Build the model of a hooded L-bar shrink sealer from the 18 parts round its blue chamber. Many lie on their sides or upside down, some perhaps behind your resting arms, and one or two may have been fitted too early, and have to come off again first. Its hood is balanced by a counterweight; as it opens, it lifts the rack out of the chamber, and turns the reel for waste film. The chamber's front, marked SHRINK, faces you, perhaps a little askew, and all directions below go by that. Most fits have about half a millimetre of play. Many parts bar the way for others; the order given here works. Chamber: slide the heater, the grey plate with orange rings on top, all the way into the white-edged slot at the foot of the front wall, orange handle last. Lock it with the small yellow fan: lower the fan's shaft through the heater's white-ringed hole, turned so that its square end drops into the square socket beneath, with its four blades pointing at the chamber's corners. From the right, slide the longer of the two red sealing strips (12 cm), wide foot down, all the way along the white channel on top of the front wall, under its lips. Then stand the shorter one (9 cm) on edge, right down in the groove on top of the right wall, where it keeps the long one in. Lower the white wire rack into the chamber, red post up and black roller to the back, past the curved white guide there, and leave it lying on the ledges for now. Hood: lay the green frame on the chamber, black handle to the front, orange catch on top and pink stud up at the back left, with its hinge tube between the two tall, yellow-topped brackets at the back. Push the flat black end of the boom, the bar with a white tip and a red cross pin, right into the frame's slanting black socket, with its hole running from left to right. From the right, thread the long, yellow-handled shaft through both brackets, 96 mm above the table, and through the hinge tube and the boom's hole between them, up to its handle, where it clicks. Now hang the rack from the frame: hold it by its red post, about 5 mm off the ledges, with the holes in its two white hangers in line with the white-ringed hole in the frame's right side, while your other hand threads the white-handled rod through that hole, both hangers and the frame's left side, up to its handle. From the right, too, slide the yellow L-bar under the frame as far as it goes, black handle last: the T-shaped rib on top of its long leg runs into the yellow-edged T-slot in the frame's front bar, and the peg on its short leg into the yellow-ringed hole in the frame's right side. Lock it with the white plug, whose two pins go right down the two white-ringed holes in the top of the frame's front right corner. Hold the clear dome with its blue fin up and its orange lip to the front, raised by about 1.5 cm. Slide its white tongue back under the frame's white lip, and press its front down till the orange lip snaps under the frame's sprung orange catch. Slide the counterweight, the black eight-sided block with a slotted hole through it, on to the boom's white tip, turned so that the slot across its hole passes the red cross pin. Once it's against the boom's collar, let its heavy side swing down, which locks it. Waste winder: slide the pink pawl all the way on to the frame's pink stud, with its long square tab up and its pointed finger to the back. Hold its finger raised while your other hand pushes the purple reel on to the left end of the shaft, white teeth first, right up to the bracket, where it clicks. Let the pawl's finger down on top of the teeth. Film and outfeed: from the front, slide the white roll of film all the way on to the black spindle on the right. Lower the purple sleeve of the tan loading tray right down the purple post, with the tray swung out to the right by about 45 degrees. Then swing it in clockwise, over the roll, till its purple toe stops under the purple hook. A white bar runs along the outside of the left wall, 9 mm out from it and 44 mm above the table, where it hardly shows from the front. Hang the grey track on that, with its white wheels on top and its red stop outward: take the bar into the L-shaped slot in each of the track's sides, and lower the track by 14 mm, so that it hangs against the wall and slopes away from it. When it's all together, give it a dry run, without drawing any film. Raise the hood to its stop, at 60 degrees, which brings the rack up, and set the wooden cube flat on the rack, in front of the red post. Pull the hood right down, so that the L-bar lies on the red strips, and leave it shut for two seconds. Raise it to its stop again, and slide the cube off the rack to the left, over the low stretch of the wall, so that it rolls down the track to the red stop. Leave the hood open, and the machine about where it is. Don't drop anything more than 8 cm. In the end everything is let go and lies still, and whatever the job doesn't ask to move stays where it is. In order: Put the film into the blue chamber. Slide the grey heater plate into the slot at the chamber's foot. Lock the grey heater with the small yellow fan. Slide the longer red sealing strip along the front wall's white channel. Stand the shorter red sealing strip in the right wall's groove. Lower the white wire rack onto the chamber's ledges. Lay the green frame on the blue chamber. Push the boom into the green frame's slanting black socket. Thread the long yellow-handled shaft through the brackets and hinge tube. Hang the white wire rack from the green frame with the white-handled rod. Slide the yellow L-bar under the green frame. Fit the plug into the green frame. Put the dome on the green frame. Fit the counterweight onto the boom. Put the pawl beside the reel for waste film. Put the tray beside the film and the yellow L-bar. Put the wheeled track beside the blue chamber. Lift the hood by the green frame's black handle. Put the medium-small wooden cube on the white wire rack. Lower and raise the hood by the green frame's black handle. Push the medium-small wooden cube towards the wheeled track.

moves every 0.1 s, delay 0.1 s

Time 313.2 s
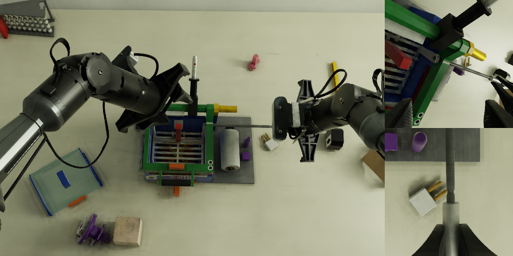C565 R559692341477594526502474597012 L499668337556581516565445552051

L494510503482482499493
L494510502482482499490
L493511501482482499493
L493511501482482499491
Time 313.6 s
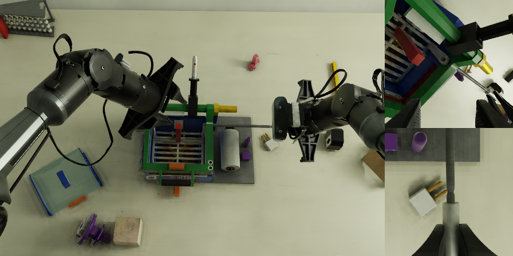C565 R559692341477594526502474597012 L498671337554583512552456573039

L493510502482482499494
L493510502482482499490
L493510501482482500493
L492510501482482500490
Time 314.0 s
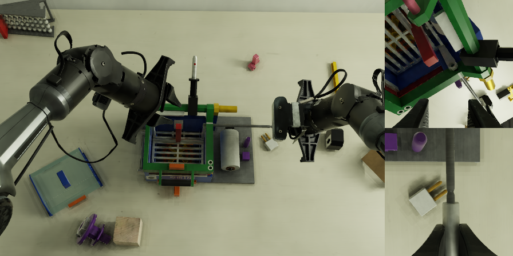C565 R559692341477594526502474597012 L497673337553584508537468587028

L492510501482482501493
L492511501482481501500
L493511500482481501500
L492511500483481501500
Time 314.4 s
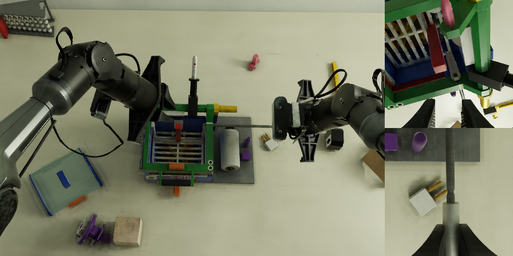C565 R559692341477594526502474597012 L495676337551586503515488598022

L492510500483481501500
L494507500488487501500
L495505500493494501500
L496503500496498501500
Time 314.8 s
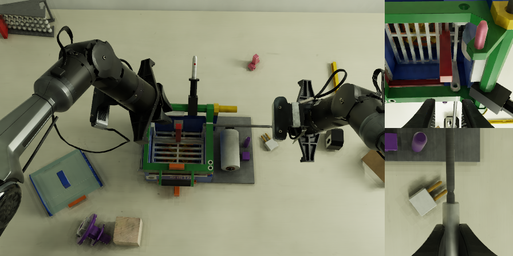C565 R559692341477594526502474597012 L495677337550586501502498600022

L496503501
L497503501
L497503501
L497502500
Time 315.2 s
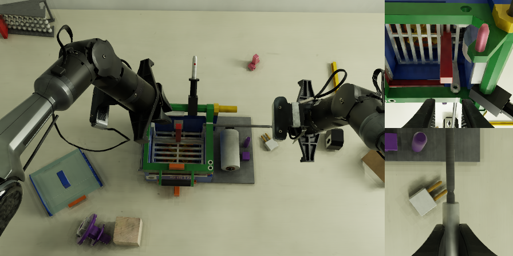C565 R559692341477594526502474597012 L494678337550587500501500600022

L498501500
hold
hold
hold
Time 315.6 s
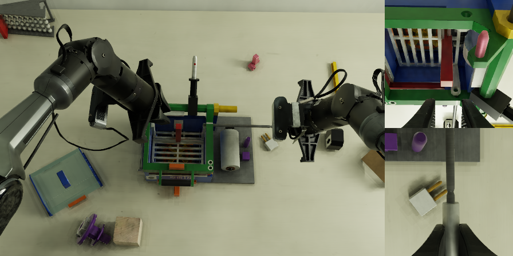C565 R559692341477594526502474597012 L494678337550587499501501600022

hold
L507511499
L512519499
L515524499500501500500
L513518498
L513515498
